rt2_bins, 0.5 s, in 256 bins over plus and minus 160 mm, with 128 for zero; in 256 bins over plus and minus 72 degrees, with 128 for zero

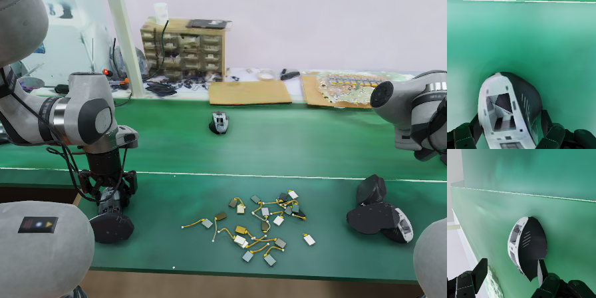R 534 -629 74, 12 -83 -55, -2 55 -83, 66. L 323 345 9, -26 1 -97, 2 -100 -1, 72. Camera -128 25 647, 73 3 -68, 4 -100 0

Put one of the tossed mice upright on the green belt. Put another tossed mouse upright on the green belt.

0 108 157 154 170 94 74 65 143 112 184 124 125 112 164
